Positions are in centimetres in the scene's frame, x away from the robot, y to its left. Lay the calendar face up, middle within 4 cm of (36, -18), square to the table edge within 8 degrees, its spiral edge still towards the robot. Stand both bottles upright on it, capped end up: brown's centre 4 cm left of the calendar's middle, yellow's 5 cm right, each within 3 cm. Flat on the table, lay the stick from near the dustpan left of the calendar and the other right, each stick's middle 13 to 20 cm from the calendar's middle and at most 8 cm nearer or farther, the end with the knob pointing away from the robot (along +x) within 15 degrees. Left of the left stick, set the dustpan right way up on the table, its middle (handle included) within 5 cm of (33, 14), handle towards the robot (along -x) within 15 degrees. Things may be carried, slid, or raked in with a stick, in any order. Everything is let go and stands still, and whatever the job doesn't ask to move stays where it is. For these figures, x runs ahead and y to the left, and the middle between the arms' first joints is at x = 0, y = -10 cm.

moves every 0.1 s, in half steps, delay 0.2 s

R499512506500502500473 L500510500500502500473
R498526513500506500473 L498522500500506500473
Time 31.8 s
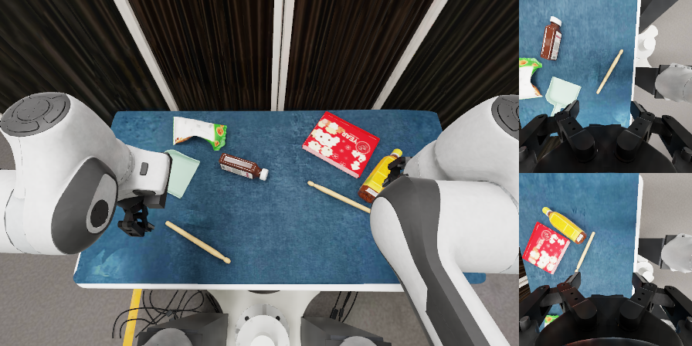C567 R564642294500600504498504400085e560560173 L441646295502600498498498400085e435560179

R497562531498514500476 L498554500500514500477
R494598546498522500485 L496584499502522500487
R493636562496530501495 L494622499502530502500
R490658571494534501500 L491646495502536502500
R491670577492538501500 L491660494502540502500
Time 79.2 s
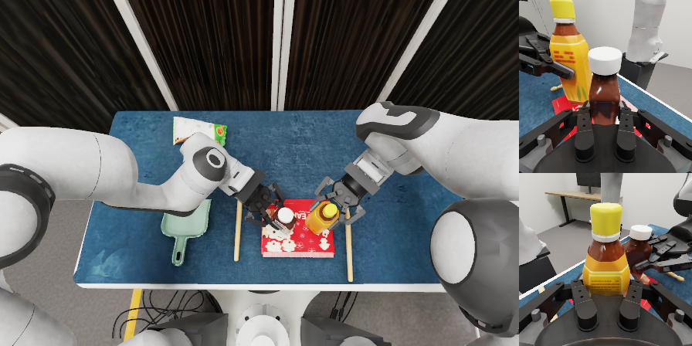C567 R538690300434546441432495573057e570570260 L514698300573545449440505420036e412583272

R503504495
R503504495498498500527 L500502500500500500530
R503504495498498500527 L500502500500500500530
R503504495498498500527 L500500500500500500530
R502504500500498500520 L498500500500500502521
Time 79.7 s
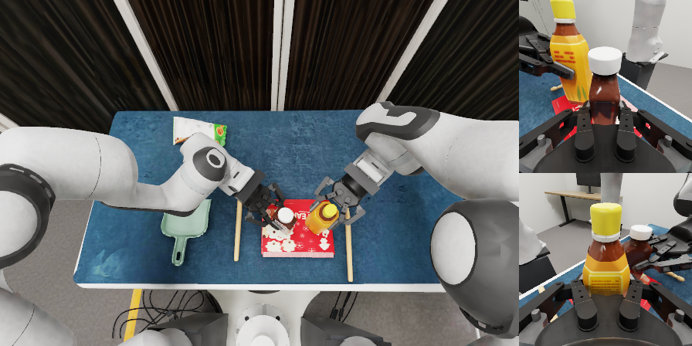C567 R538690299434546441432496573060e570570259 L514698300573545449440505420040e412583272

R504500511502498500512 L496498501500500502512
R505496515 L494496501
R503496516 L494496501
R502496514 L496496499
R502498510 L496496499
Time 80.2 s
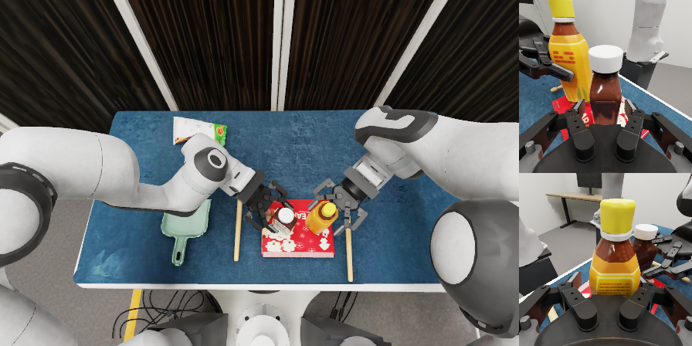C567 R538691298434546440431497573084e570570259 L514698300573545449440506420066e412584272

R501498504 L495496497
L495496497
L495496497
L495498497
R503494504 L490492500
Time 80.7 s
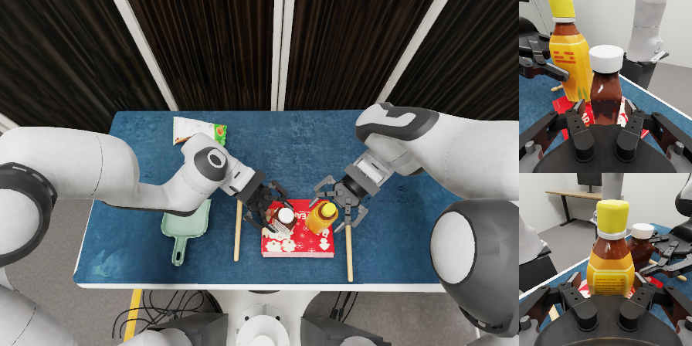C567 R539691299435547441431496572084e570570260 L514698300573545449440506420066e412583272

R510486508 L484488503
R525472524 L468474514
R541460535 L454460524
R560444554 L434440538
R575432566 L420426553
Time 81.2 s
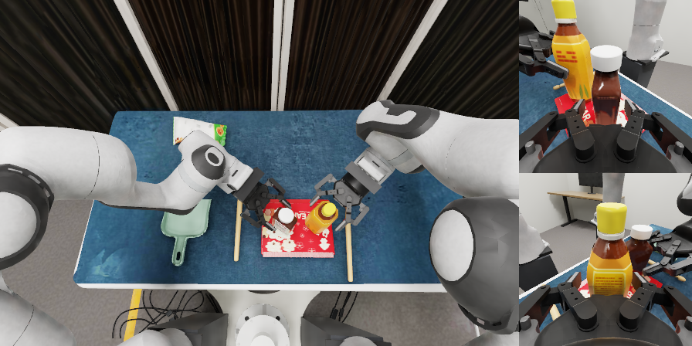C567 R540688301435547440430495571084e571570260 L511696302573546450440506420066e411581270

R575432566 L422424552
R568438563496504499500e509516519 L431428549
R549456546495504497500e501516520 L453446533
R533472535493502497500 L473460519
R512488520493502497500 L491474506
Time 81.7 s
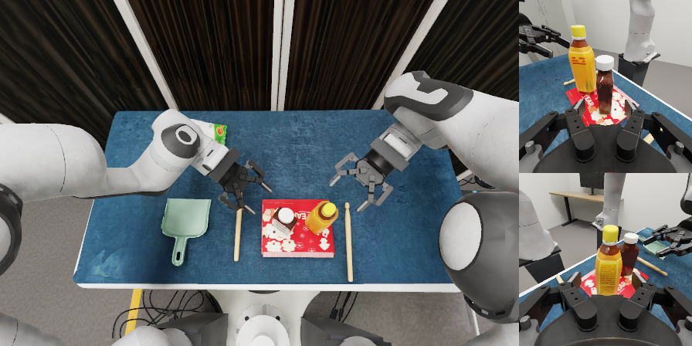C567 R554676312434547441431494572084e574571261 L496685312573547450441506419066e409576264

R500496512493500497500 L500484500
R497500505495502497500 L504488497
R496498503 L504488497
R498494502 L504490497
R500494502 L504490497
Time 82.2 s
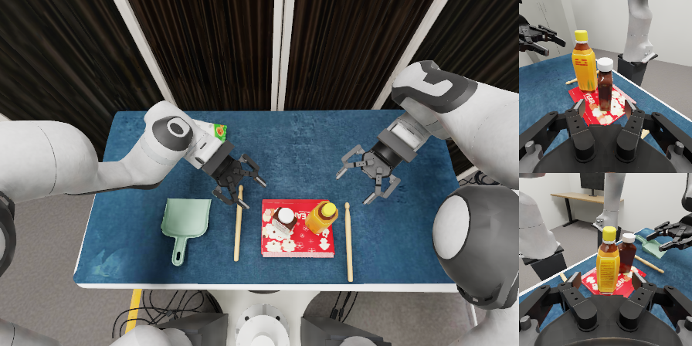C567 R555676314435546440430494571084e574573263 L495684313573547450441506420066e409575263

R500494502 L502490500
R498494502 L502494502
R498496500
R496496501
R496496501
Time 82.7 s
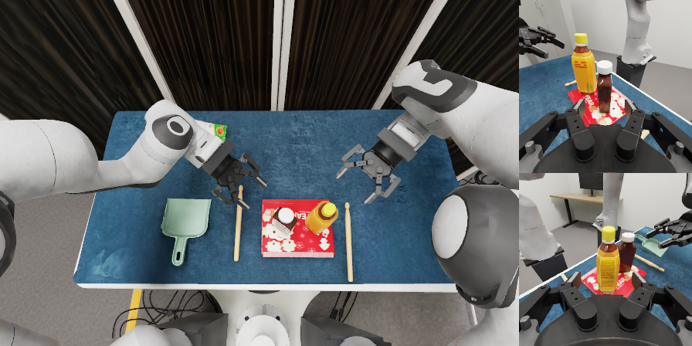C567 R556675315435547440431496572084e573573263 L495682313572546449440505420066e409575263

R498498500
R498498500
hold
hold
hold
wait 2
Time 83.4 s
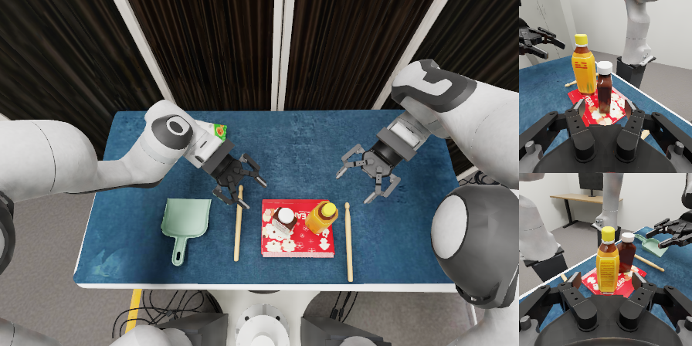C567 R555675315435547440431497572084e573573263 L495682313573545448440505420066e409576263

hold
hold
hold
hold
hold
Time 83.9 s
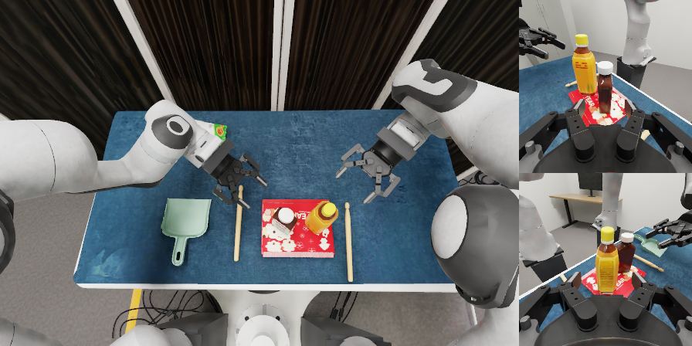C567 R555675315435546440431496572084e573573263 L495682313573545448440505420066e408576263

hold
hold
hold
hold
hold
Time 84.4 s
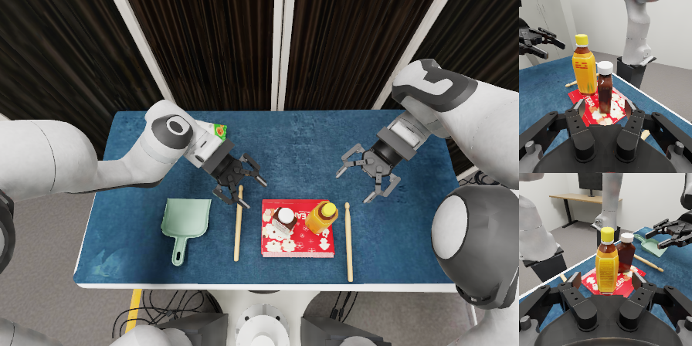C567 R555675315435547440431496572084e573573263 L495682313573545448440505420066e408576263

hold
hold
hold
hold
hold
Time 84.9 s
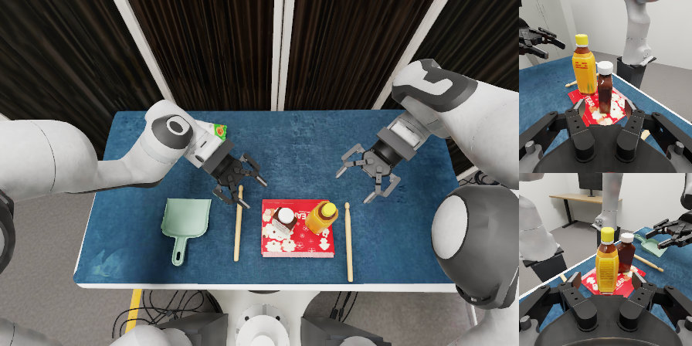C567 R555675315435547440431496572084e573573263 L495682313573545448440505420066e408576263

done
